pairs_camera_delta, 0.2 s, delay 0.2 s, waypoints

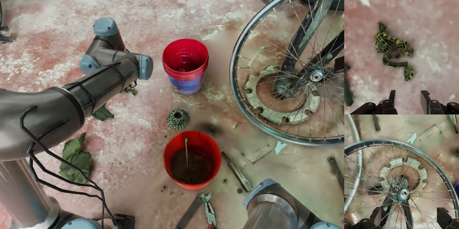R 434 -107 540, 10 1 99, -99 0 10, 88. L -184 -130 1001, 11 49 86, 86 -48 17, 43. Camera 882, -8 -49 -87

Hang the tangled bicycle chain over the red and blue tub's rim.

L: position x=+4 y=-2 z=-3 rotation rx=+0.1 ry=-0.3 rz=+1.4 grip=+1
